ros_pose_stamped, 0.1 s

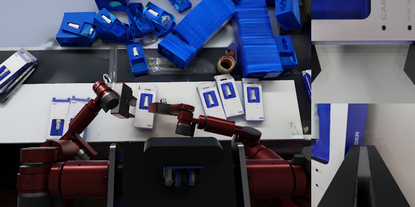R 335 55 36, 22 45 -87, 0 -89 -46, 0. L 349 176 37, -5 -40 -92, -99 11 0, 78. Camera -16 48 1285, 29 1 -96, -1 -100 -1
right_pose: {position: {x: 0.3349, y: 0.0554, z: 0.0355}, orientation: {x: -0.966, y: 0.027, z: -0.106, w: 0.236}}
right_gripper: {position: 0.0000}
left_pose: {position: {x: 0.3492, y: 0.1764, z: 0.0369}, orientation: {x: 0.654, y: -0.728, z: 0.135, w: 0.154}}
left_gripper: {position: 0.0779}

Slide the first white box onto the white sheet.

right_pose: {position: {x: 0.3347, y: 0.0702, z: 0.0364}, orientation: {x: -0.966, y: 0.020, z: -0.104, w: 0.237}}
left_pose: {position: {x: 0.3470, y: 0.1894, z: 0.0371}, orientation: {x: 0.660, y: -0.723, z: 0.139, w: 0.150}}
